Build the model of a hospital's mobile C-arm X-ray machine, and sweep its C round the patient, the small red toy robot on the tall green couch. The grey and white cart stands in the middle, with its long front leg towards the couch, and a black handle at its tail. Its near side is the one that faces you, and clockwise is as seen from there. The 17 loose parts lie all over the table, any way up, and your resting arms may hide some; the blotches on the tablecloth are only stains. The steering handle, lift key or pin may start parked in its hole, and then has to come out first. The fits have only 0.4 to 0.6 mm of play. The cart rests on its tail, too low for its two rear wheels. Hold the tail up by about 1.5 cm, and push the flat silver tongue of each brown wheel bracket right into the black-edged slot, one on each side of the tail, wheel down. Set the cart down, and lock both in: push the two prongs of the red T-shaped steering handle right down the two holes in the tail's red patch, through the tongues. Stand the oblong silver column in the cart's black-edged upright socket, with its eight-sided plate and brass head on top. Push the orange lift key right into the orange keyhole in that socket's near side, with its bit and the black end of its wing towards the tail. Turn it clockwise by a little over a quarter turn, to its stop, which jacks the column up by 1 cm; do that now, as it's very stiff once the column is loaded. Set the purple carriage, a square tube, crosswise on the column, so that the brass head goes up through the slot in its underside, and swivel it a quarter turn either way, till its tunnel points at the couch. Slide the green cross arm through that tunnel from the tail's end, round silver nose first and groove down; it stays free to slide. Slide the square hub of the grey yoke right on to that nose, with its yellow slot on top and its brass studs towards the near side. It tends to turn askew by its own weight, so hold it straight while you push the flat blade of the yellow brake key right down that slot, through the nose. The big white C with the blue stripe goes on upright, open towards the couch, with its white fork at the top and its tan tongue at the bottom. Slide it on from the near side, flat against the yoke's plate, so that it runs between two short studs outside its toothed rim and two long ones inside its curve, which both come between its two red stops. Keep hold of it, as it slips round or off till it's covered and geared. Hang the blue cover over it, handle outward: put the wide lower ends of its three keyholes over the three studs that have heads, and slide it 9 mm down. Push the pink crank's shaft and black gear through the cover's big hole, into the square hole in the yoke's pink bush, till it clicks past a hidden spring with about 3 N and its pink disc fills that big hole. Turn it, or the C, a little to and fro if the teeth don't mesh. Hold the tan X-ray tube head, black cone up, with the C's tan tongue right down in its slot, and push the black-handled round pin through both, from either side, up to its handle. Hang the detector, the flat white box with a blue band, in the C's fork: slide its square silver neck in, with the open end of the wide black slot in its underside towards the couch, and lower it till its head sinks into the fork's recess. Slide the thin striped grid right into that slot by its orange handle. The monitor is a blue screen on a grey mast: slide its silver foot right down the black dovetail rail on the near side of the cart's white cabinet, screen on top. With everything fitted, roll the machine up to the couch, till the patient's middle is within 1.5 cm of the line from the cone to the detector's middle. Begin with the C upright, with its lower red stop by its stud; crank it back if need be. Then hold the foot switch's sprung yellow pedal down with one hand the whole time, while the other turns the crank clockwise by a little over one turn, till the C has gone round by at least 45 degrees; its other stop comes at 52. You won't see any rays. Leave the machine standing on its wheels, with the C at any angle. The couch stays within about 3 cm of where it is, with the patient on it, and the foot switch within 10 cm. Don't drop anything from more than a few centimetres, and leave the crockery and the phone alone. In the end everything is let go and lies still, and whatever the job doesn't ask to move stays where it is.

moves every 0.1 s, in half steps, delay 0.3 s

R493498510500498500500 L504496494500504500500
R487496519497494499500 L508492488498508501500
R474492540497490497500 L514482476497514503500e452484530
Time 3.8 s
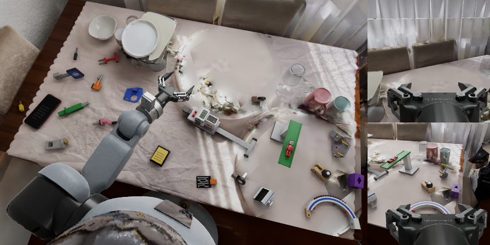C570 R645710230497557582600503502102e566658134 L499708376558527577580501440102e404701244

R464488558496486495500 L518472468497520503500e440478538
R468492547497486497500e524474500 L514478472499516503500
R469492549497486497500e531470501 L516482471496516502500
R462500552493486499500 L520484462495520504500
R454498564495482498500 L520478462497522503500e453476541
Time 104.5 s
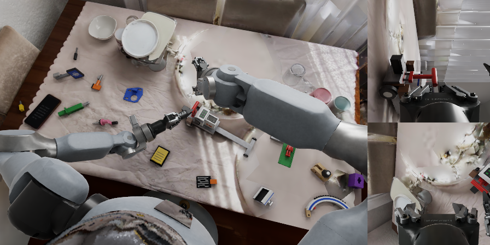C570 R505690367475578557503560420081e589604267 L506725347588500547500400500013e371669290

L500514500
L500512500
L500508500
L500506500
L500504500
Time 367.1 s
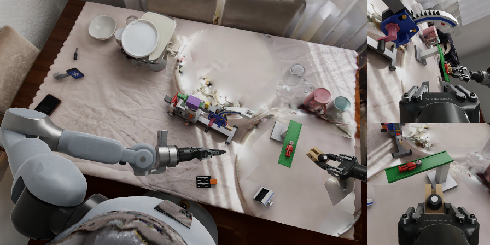C570 R621723299456576548573500568038e611650187 L534717302594530514533411470026e377664305

R445446533506494499490
R467462524504496498490
R464468527
R450472531501496497490
R434466538501494497490
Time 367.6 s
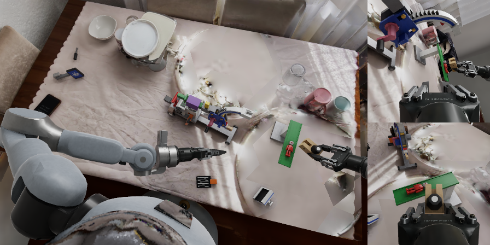C570 R612715303455575547572499570038e612647186 L534717302594530514533410470026e377664305

R458476528
R456492524499494498490
R446504526496494495490
R424502536497490497490
R453498523499494498490
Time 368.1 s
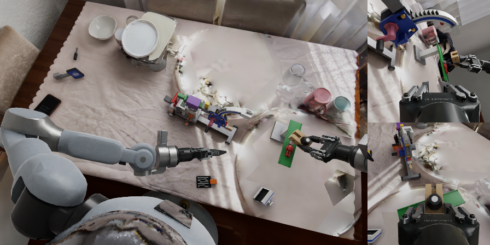C570 R601710309455576546570499571038e612648189 L534717302594530514533410470026e377664305

R458510519499492498490
R452526519496490495490
R432532524495486498490
R455516518497490499490
R464524514498490501490
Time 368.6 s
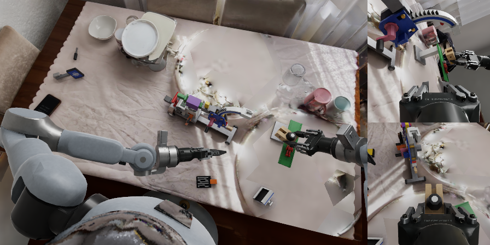C570 R588714315455580539565500576038e612652196 L534717302594530514533410470026e377664305

R463540514497488499490
R447552515496484500490e494514546
R464532512496488502490e498504534
R476532515499490503490
R472546517501488502490
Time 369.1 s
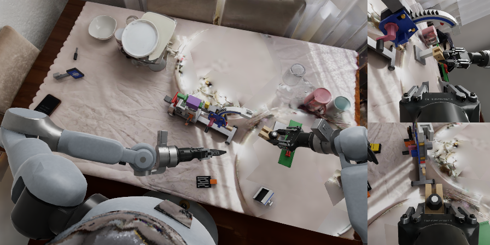C570 R575724318451582531556503583038e610656205 L534717302594530514533410470026e377664305

R463558514499488503490
R474540510499492503490
R481532511498494501490
R482528513500494500490
R477526512501494502490
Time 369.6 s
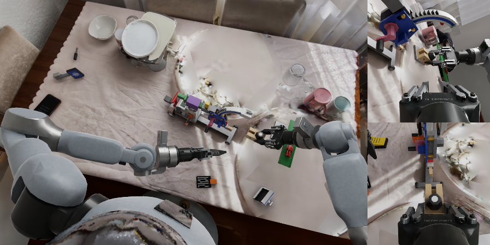C570 R568735320447581525548505587038e608660213 L534717302594530514533410470026e377664305

R483520512501494502490
R489518509
R488512508
R488506508
R486506508
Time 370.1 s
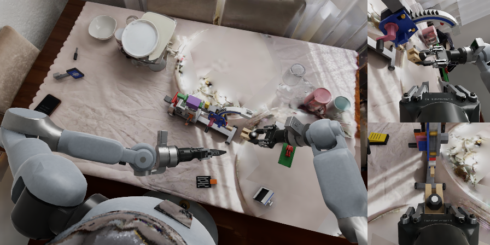C570 R565740323445580523545505589038e606663218 L534717302594530514533410470026e377664305

R486506508501498502490
R490504507e500494511
R493502503e504492509
R494498507
R497494508
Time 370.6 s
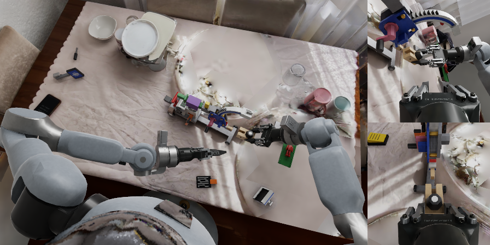C570 R561743324444580522544506590038e605664220 L534717302594530514533410470026e377664305

R498494505
R498494505
R499494507
R499494507
R498494505
R500496504
R500496504
R500496504
R500496504
R500496504
R500496504
R500496504
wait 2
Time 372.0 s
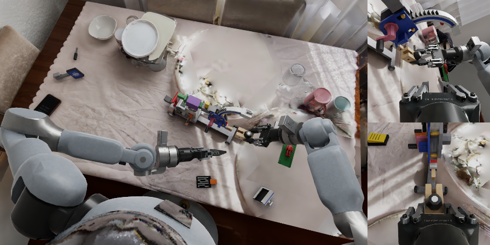C570 R561743324444580522544505590038e605663221 L534717302594530514533410470026e377664305

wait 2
R496500500
R494498501
R490498502
R486500504
R486500504
R486500504
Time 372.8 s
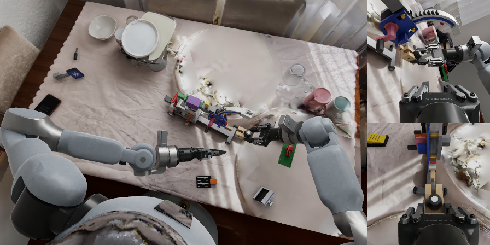C570 R560742325444580523544505590038e605663221 L534717302594530514533410470026e377664305

R489502505
R488502503
R492502501
R496502500
R496502500
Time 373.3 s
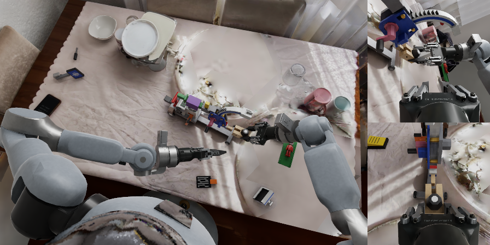C570 R557742326444580523544505590038e604664222 L534717302594530514533410470026e377664305

R496502502
R495502502
R495504502
R493504503
R491502504
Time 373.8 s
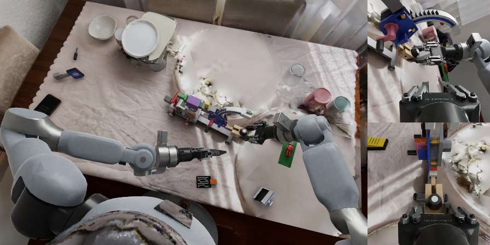C570 R556742327444580523543505590038e604664223 L534717302594530514533410470026e377664305

R488502503
R486502504
R490502502
R490502502
R489502505
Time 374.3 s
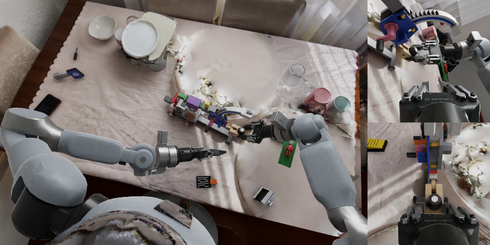C570 R553742328444580523544505590038e603665224 L534717302594530514533410470026e377664305

R489502505
R493500503
R495498502
R496496502
R496494502
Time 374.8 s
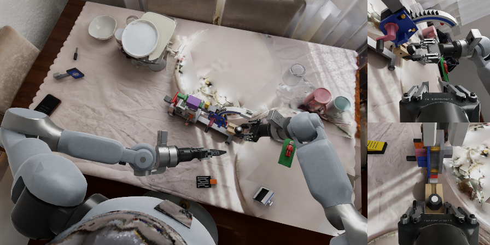C570 R551742329444580522544505590038e603665225 L534717302594530514533410470026e377664305

R500496500
hold
hold
hold
L490496507501498502500
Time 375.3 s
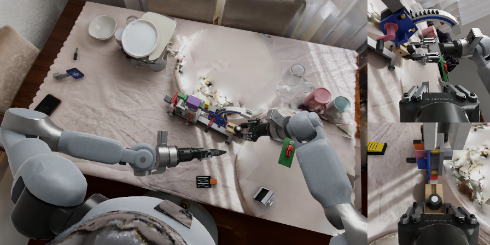C570 R550741329444580522544505590038e603665225 L534717302594530514533410470026e376662305

L482492513502498504500
L464484527501496506500
L453476536501494508500
L461478531503496507500
L461476526501496508500
L451476533501496508500
L448472541504496509500
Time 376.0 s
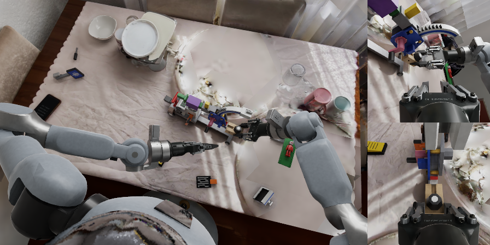C570 R550741329444580522544505590038e603665225 L525713308592535518539413470026e371653305

L468482525501496506500
L466484526501496506500
L451488533501496508500
L443484543504494509500
L466488526503496507500
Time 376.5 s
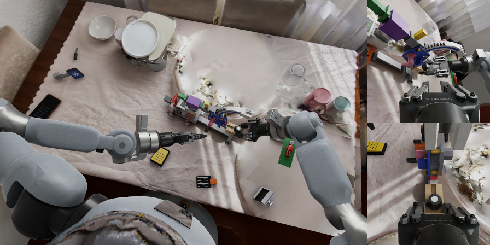C570 R550741329444580522543505590038e603665225 L514710316588542522547417471026e364638304

L466490526503496507500
L452492535501496508500
L443494543502494510500
L463496530501496508500
L462496528501496508500
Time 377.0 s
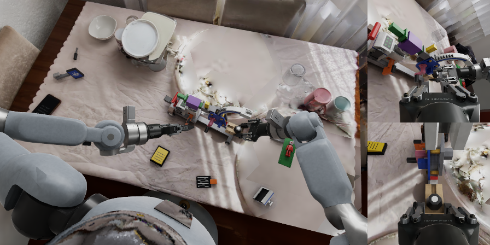C570 R550741329444580522543505590038e603665225 L501707325583548527555421472026e360624301

L451496537501496508500
L442496546504494509500
L460498533503496507500
L461500531501496508500
L450500540502494510500
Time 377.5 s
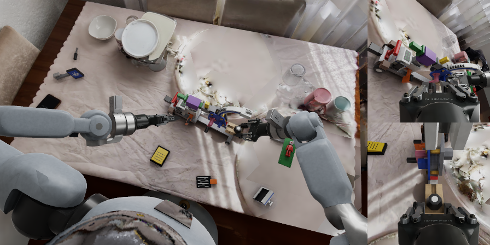C570 R550741329444580522543505590038e603665225 L488707334578554532562427473026e357611297

L439502549505492511500e504446489
L460500533502496505500e507462497
L459504531501496508500
L447504539502494510500
L438504547503494512500
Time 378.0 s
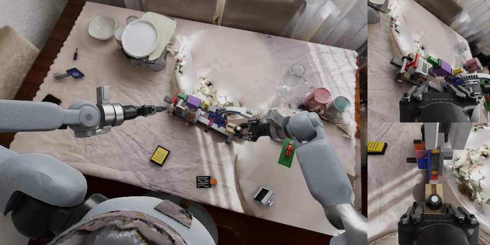C570 R550741329444580522543505590038e603665225 L478707342572559536568432474026e357602293

L458502534501496508500
L458502534503494507500
L449504538501494508500
L436508548502494510500
L456504535503496507500
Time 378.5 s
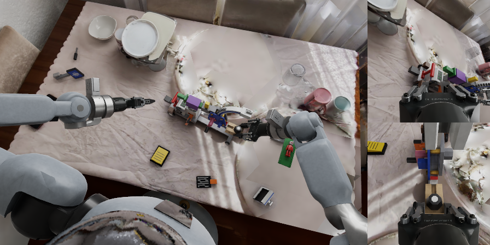C570 R550741329444580522543505590038e603665225 L466708350566564540575438476026e358595291

L456504535501494508500
L447508539502494510500
L437508550503492512500
L456506533501496508500
L456504533503496507500
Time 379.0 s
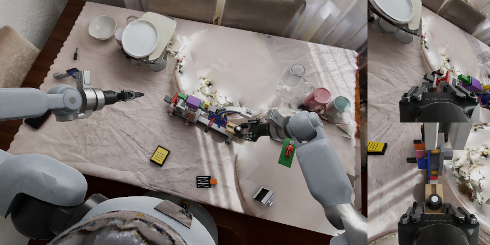C570 R550741329444580522543505590038e603665225 L453709360558568544581444479026e358591289

L447508539502494510500
L437512546503492512500
L456506535501494508500
L456508533501496508500
L447510539502494510500
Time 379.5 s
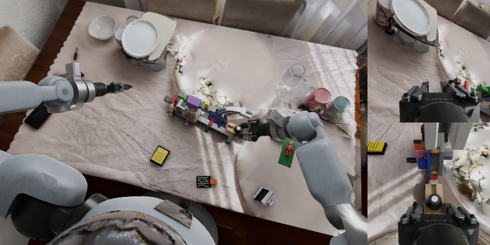C570 R550741329444580522543505590038e603665225 L440711369550572548586452482026e359589288

L435512546503492512500
L457508532501496508500
L457508532501496508500
L449512538502494510500
L437514546502494510500
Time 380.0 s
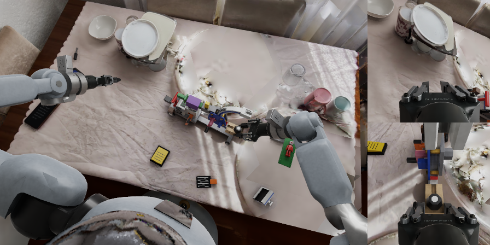C570 R550741329444580522543505590038e603665225 L429713377543575551590458485026e359589289

L457510532501496506500
L456510533503494507500
L449514538502494510500
L436516544503494512500
L456508533503496507500
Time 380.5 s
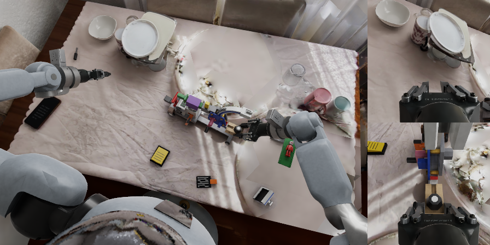C570 R550741329444580522543505590038e603665225 L417716386535577554593466489026e359591290

L455512531501494508500
L448518536502494510500
L439518545502494510500
L457512530501496506500
L456512533501494508500
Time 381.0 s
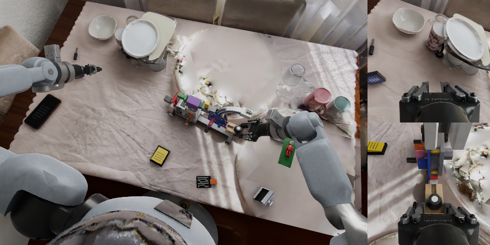C570 R550741329444580522543505590038e603665225 L404720394526578557596474492026e358595293

L447520539502494510500
L440522542502494510500
L455514531501494508500
L457516530503494507500
L450524535501494508500
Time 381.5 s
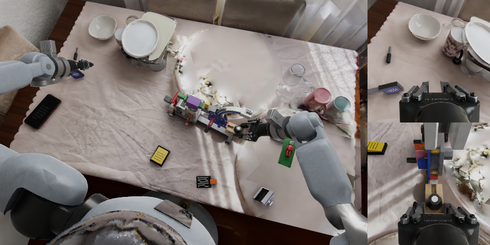C570 R550741329444580522543505590038e603665225 L392724403517579559598482496026e358602295

L439530540502492510500
L457516532503494507500
L458522528501496506500
L450530535501496508500
L443532539502492510500
